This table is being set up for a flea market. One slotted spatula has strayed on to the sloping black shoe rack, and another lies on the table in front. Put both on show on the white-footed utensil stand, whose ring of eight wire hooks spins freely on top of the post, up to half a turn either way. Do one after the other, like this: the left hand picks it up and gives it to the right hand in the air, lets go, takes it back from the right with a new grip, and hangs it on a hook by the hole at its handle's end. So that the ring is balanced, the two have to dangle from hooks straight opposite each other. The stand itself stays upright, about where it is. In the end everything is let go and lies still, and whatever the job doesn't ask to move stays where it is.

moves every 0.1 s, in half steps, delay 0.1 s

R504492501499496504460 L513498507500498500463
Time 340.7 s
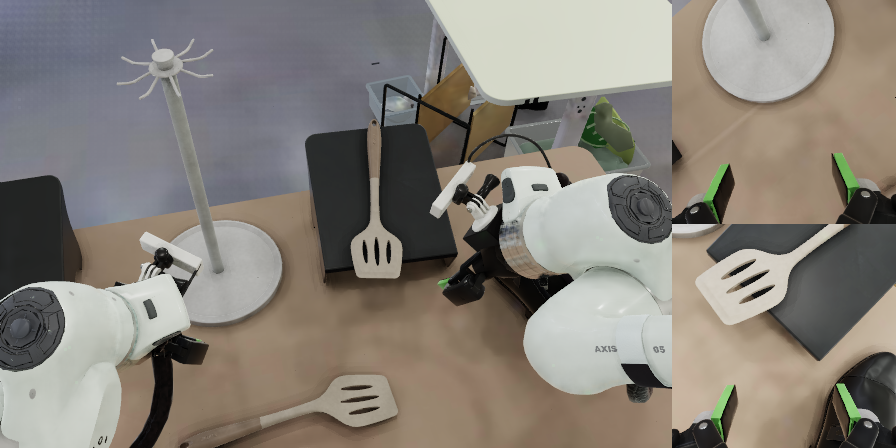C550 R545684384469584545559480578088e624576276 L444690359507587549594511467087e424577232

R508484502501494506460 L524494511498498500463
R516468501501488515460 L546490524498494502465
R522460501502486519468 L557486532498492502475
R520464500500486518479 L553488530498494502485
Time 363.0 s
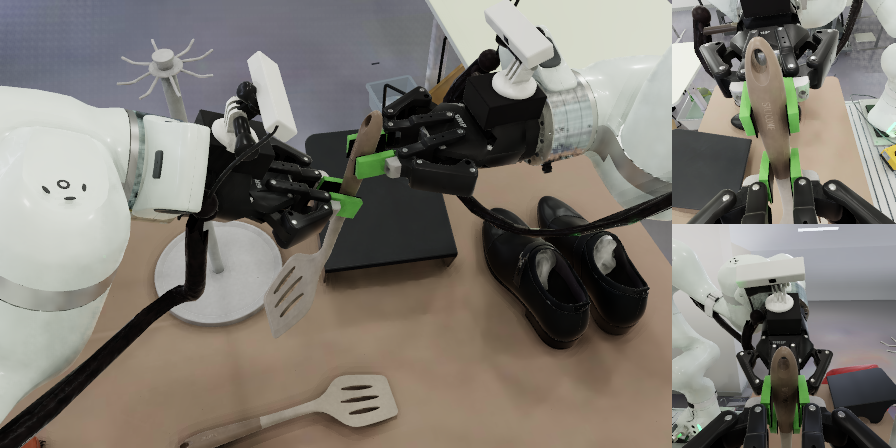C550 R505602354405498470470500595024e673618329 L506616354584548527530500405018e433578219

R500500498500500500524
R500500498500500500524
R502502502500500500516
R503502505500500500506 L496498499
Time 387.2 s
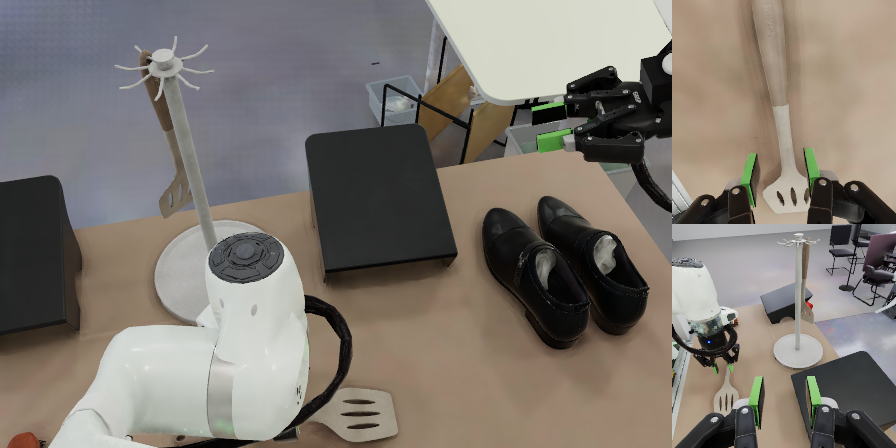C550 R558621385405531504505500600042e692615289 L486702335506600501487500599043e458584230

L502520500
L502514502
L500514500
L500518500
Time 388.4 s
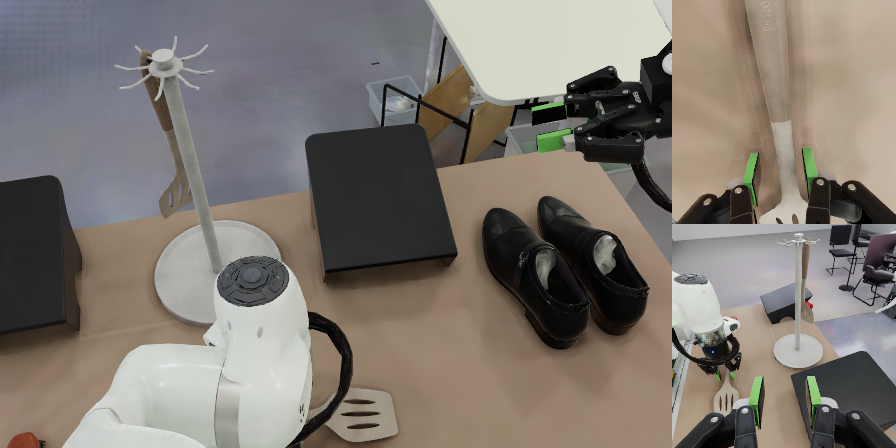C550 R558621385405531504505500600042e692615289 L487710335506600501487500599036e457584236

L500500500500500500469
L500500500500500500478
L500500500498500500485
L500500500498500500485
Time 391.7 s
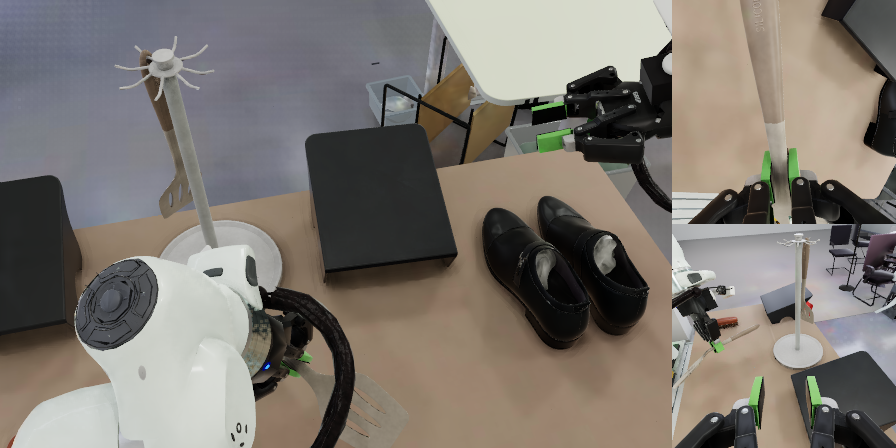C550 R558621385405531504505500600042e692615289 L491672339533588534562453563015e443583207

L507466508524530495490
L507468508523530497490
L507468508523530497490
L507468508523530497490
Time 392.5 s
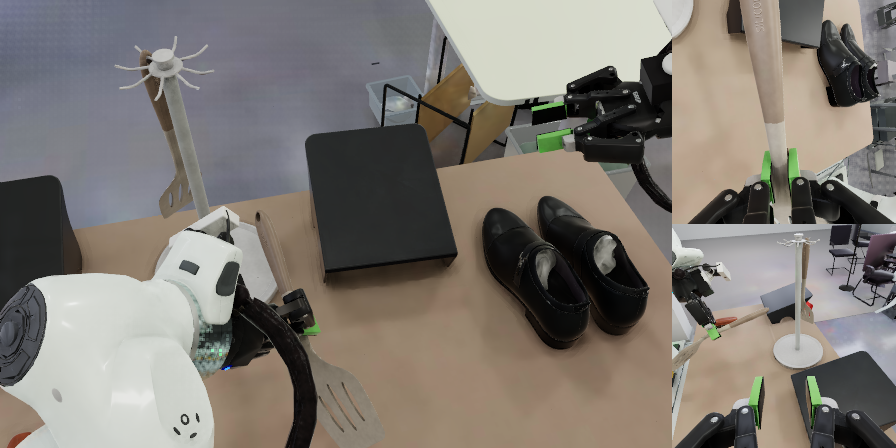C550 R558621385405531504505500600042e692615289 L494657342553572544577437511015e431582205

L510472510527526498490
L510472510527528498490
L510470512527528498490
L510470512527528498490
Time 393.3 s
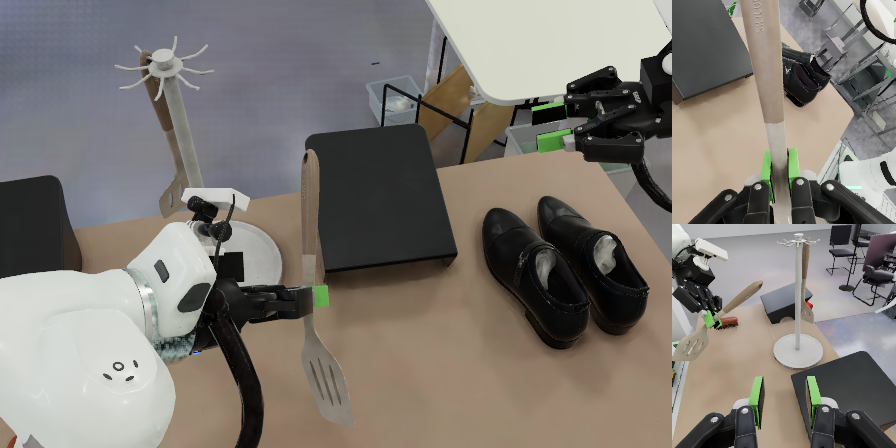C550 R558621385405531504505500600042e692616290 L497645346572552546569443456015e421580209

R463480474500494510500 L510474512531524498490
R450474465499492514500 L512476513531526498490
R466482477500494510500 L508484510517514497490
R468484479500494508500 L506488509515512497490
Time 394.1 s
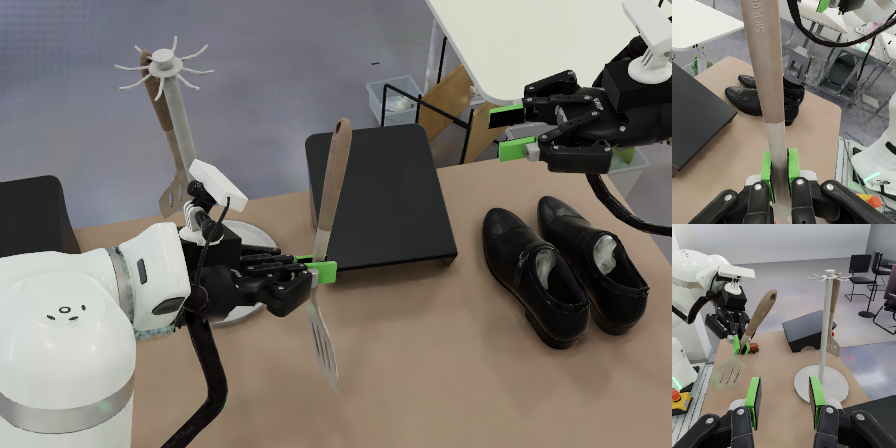C550 R542613374402517494494501600047e692621301 L500637349584536540552463423015e419579214

R459478471499492512500 L509488508521514498490
R455478472499492512500 L508488512521514498490
R457478471500492510500 L508486510522514501490
R459478471498492510500 L508488510520512500490
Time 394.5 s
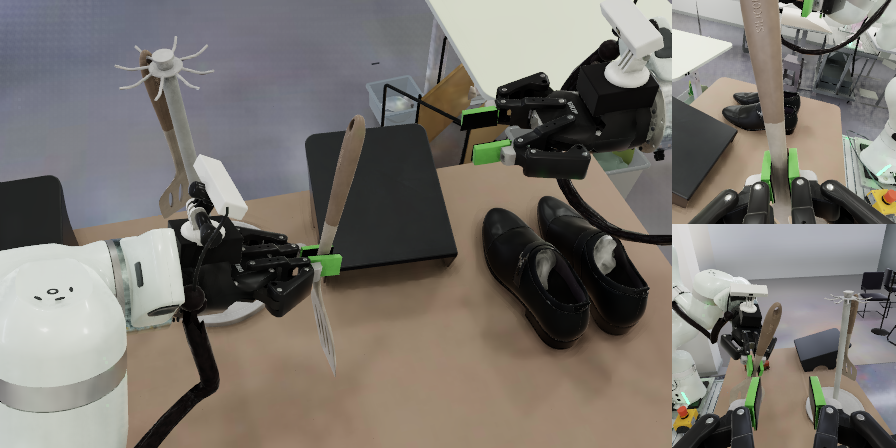C550 R533609368401509487487501599047e691624309 L501634350588529537544476413015e419578217

R466482478498496510500 L506492509518512500490
R475484484500496508500 L507492508516510499490
R481488486501496506500 L504492509513508499490
R482492488499496504500 L505494507510508500490
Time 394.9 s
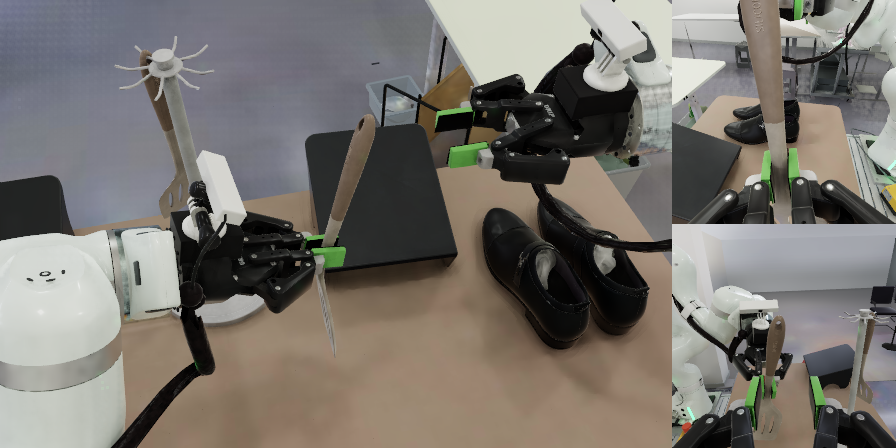C550 R527605363401503483483501599047e688626316 L502632352591525534537488408015e419578220

R485492493499498504500 L505494503508506500490
R489492494501498504500 L503498505506506499490
R489494494501498504500 L504498503508506500490
R489496494 L503496507508506500490
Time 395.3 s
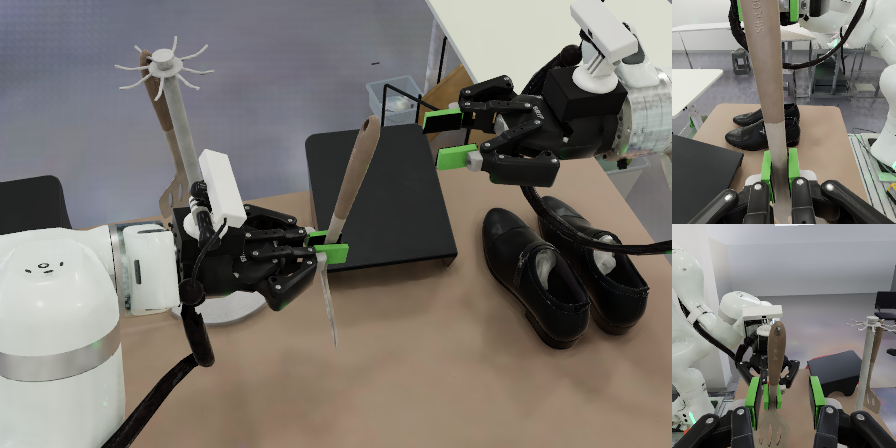C550 R524604361402500481481500598047e687627319 L503631352592523531534493406015e419577222

R489496494499498504500 L503496507508504500490
R491496494 L503496505506504499490
R496496499
hold
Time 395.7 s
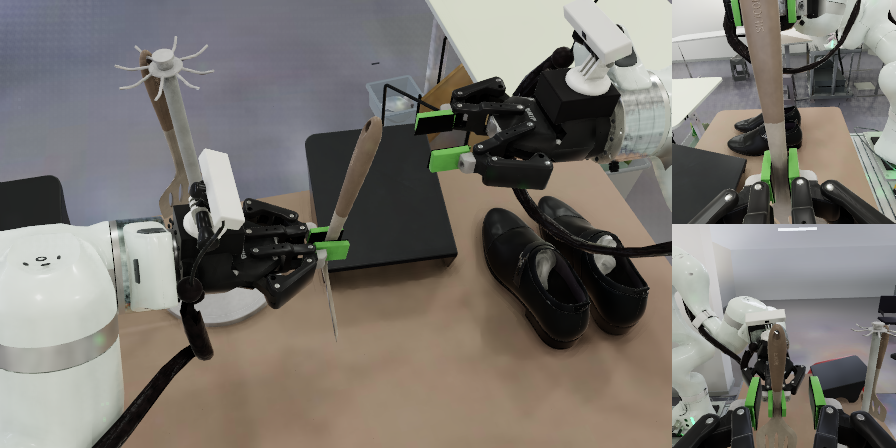C550 R522603360402498480480500598047e686628322 L503631353593521530531497405015e420577224

hold
hold
hold
hold
hold
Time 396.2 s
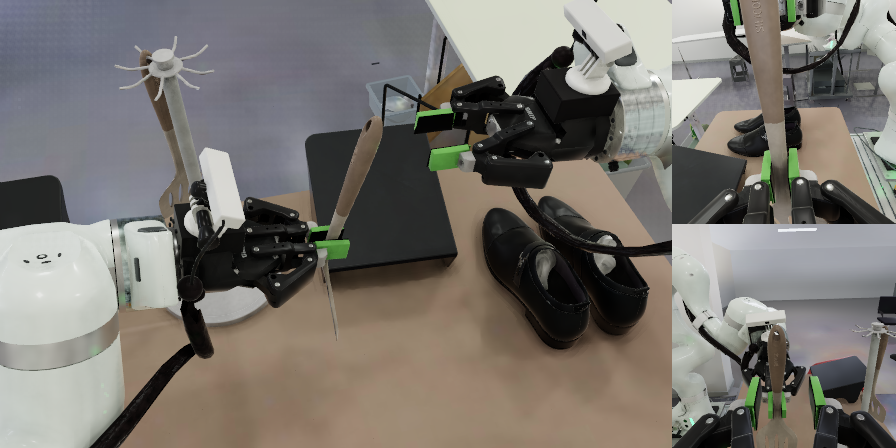C550 R522602360402498480480500598047e685628322 L504631353593521530531498405015e420577224

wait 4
R485502493500494500500
R470502488500492500500
R452502486500488502500
R450500485498490502500
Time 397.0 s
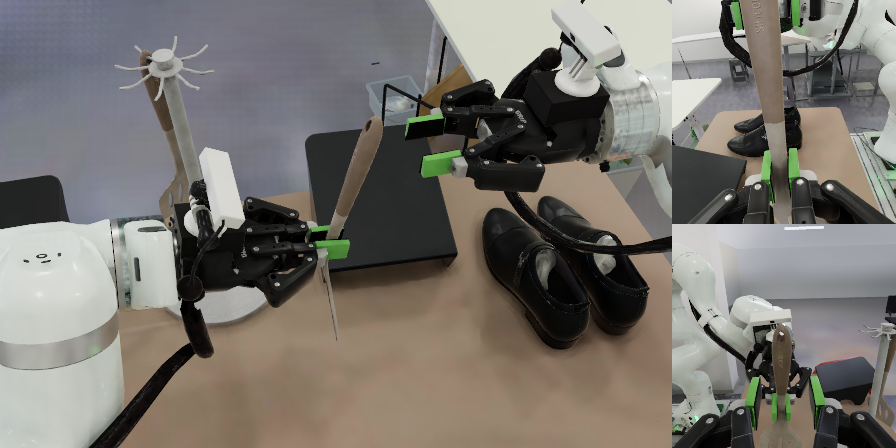C550 R518603358403499476476500597047e683628324 L504631353593521530531498405015e420577224

R459502489498490502500
R473500492500494500500
R479500494
R481500494
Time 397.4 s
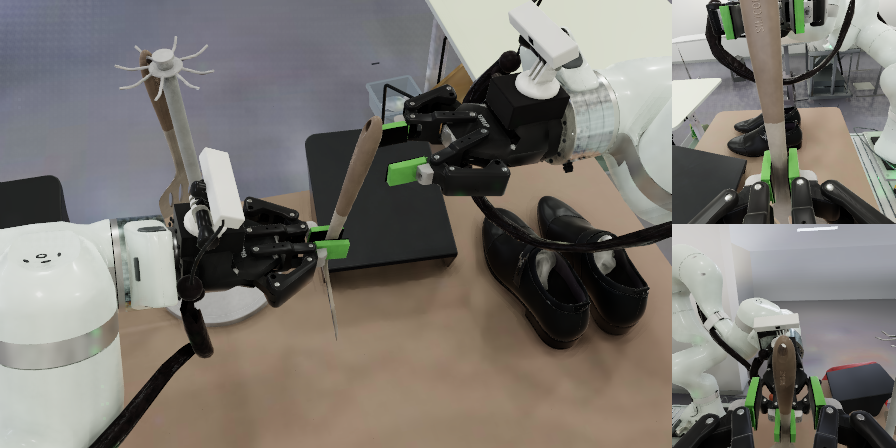C550 R511603355405498470470501595047e677628331 L503631353593521530531498405015e420577224

R480500496500498502500
R482500496
R484500497
R487498495
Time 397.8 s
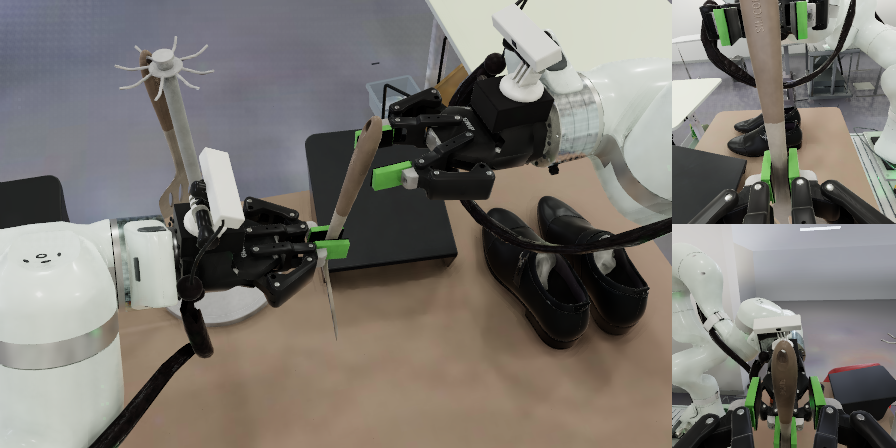C550 R507604354405498469469501595047e675627334 L503631353593521530531498405015e420577224

R487498495
R490500498
R494500501
hold
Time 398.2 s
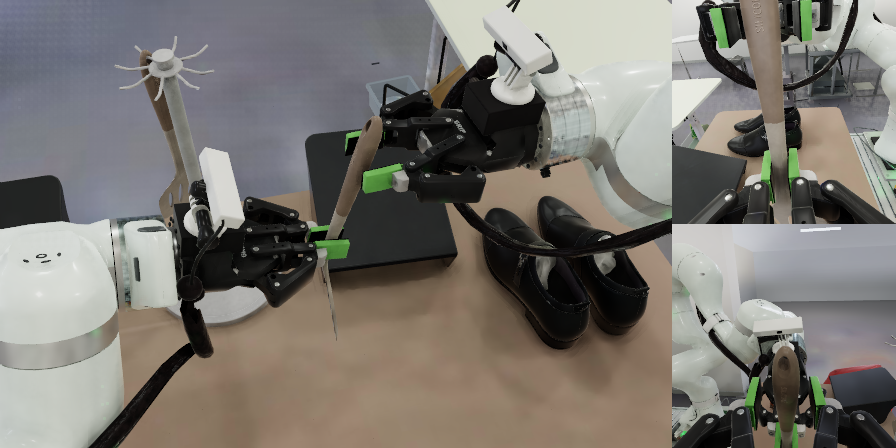C550 R505603353405497469469501595047e673627335 L503631353593521530531498405015e420577224

R498500500500500500460
R498500500500500500460
R498500500500500500460
R500500500500500500467
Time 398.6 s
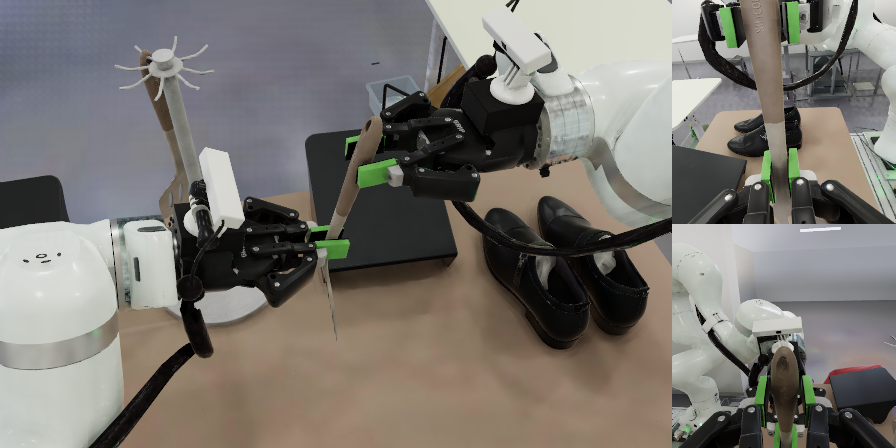C550 R505603354405497469469501595028e673627335 L503631353593521530531498405015e420577224

R500500500500500500476
R500500500500500500476
R500500500500500500476
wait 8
L500500500500500500527
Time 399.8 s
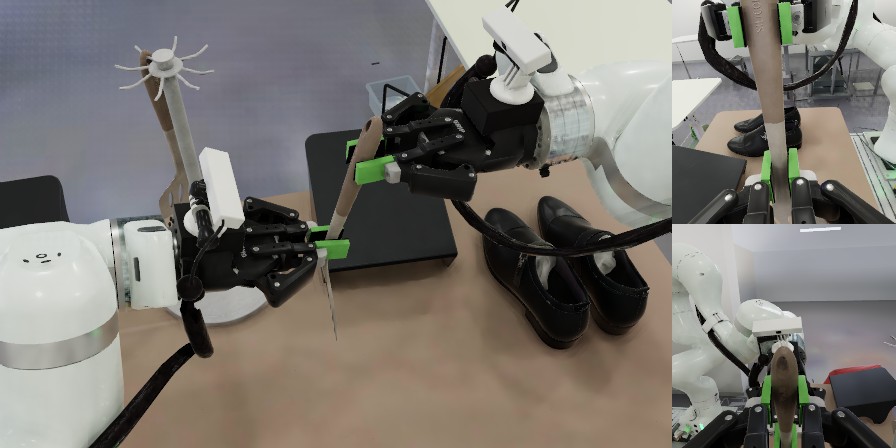C550 R505603354405497469469501595024e673627335 L503631353593521530531498405015e420577224

L500500500500500500527
L500500500500500500526
L500502498500500500518
L500502498500500500509
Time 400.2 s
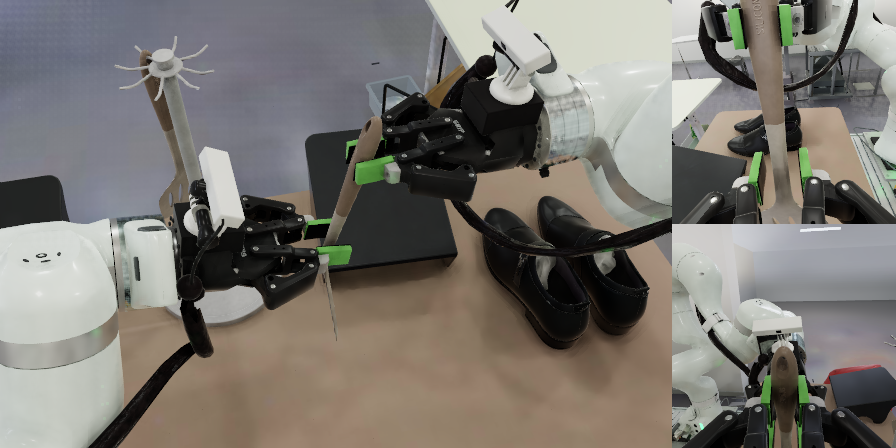C550 R505604354405497469469501595024e673627335 L503630353593521530531498405037e420577224

hold
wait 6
L492496498
L484494497
L475482493499500506500
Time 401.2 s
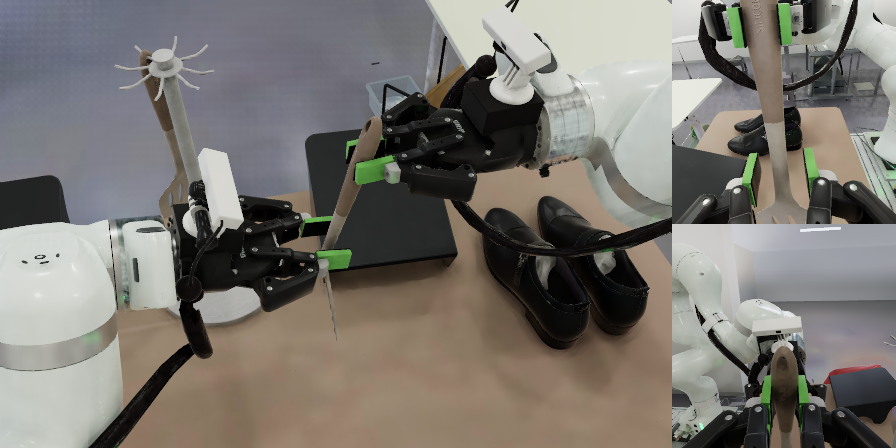C550 R505603354405497469469501595024e673627335 L503630353593521530531498405042e419577223

L474472488497502514500
L481452492494502521500
L491446496490500527500
L498444502492500529500
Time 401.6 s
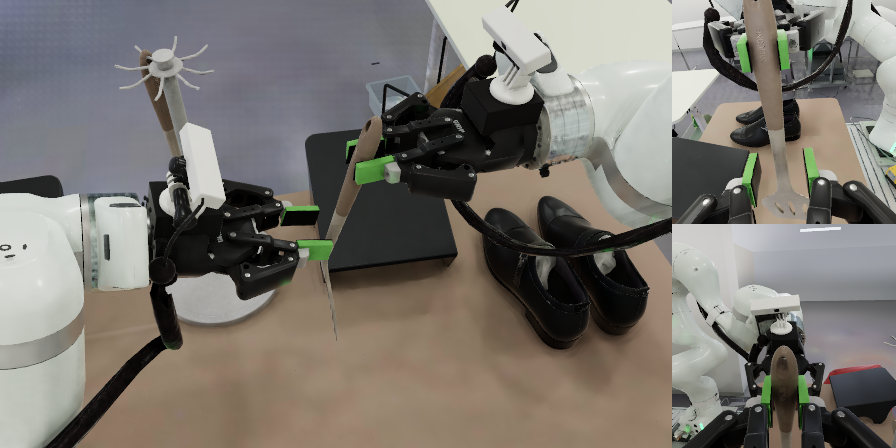C550 R505603354405497469469501595024e673627335 L498623351591531529531499405042e418578218

L496444501492500529500
L496460501494500521500
L496474501495500515500
L498494502496500507500
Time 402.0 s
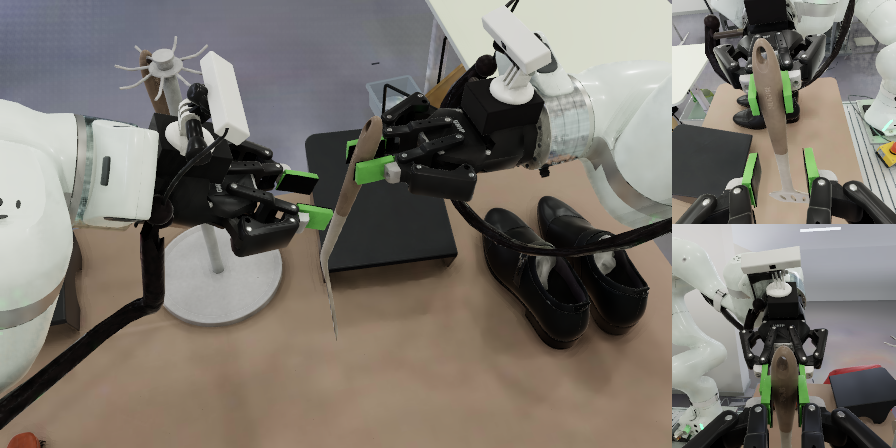C550 R505603354405497469469501595024e673627335 L498613351584547527531500405042e420578216

hold
hold
hold
hold
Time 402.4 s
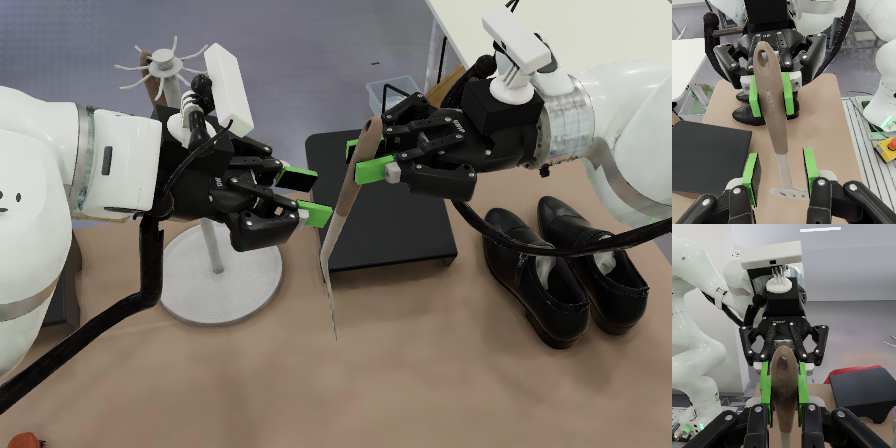C550 R505603354405497469469501595024e673627335 L498612351583549527531500405042e420578217

hold
L507504504498508500500
L513508505496514499500
L518514512495522497500
L520512512495522497500
L516508510495518497500
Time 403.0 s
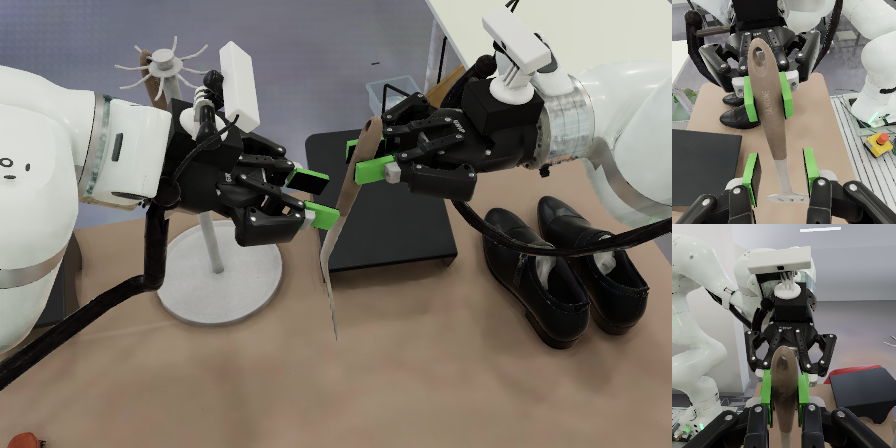C550 R505603354405497469469501595024e673627335 L500615352586549516520496402042e421577223

L515504505498510500500
L512504501500506500500
L514506501
L512506502498504500500
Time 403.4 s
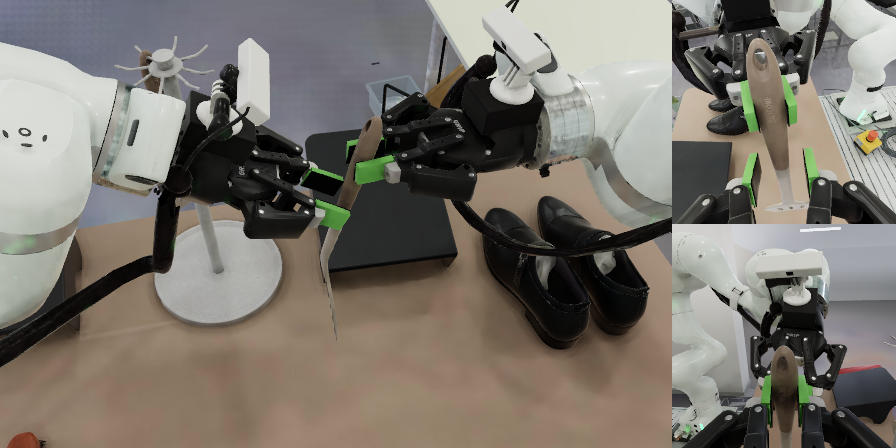C550 R505603354405497469469501595024e673627335 L503616353587549509513494401042e422577230

L514506503
L514506503
L510504502
L506500501
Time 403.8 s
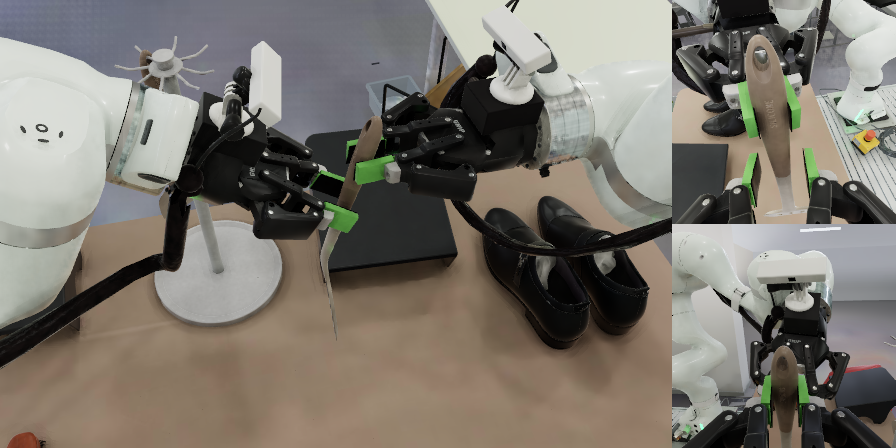C550 R505603354405497469469501595024e673627335 L505617353587549506511493401042e423577232

hold
L500498500502498498460
L500498500502498498460
L500500498500500498461
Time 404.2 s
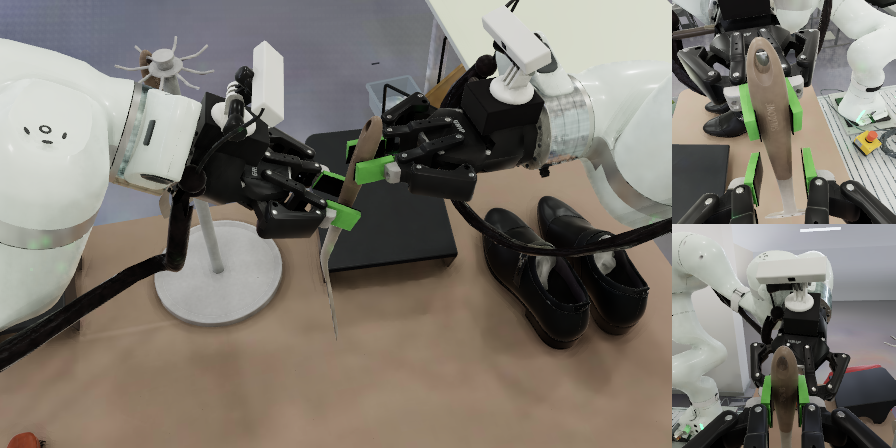C550 R505603354405497469469501595024e673627335 L506617354587549507512494401034e423577232

L502500498500500500471
L500500500500500500480
L500500500500500500482
L500500500500500500482
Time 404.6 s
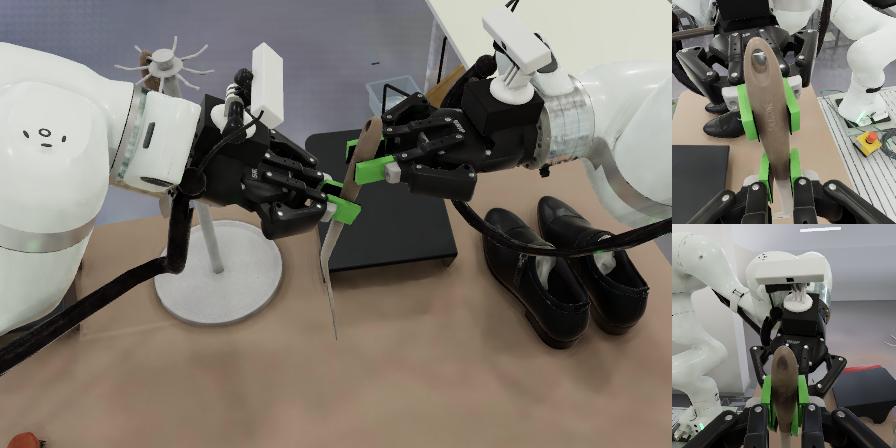C550 R505603354405497469469501595024e673627335 L506617353587548507512494401018e423577232

L500500500500500500482
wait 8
R500500500500500500524
R500500500500500500524
R500500500500500500524
R500500500500500500516
